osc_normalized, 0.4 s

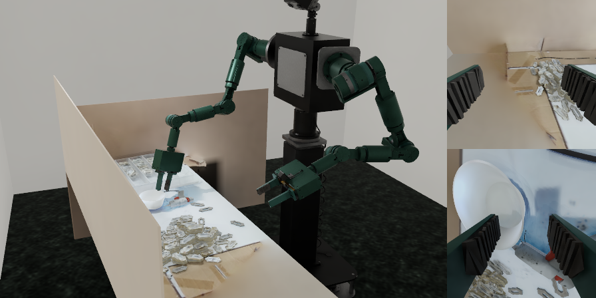R 567 -138 65, 30 21 -93, -77 -52 -37, 48. L 352 468 263, 93 0 -38, 1 -100 3, 80. Camera 944 1679 916, -32 -88 -34, -94 34 0

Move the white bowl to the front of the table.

[0.016, -0.006, -0.058, -0.008, 0.001, 0.003, 0.28, 0.000, 0.000, 0.000, 0.000, 0.000, 0.000, -1.00]
